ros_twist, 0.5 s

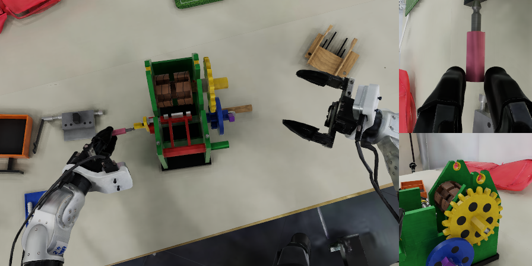R 317 -174 207, 55 83 11, 83 -55 -1, 81. L 379 142 67, 70 -58 -42, -51 1 -86, 10. Camera 149 32 835, 24 -7 -97, -27 -96 0

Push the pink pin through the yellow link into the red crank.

right_twist: {linear: {x: 0.000, y: 0.000, z: 0.000}, angular: {x: 0.00, y: 0.00, z: 0.00}}
right_gripper: {position: 0.081}
left_twist: {linear: {x: 0.003, y: -0.017, z: 0.001}, angular: {x: 0.03, y: -0.03, z: -0.06}}
left_gripper: {position: 0.000}
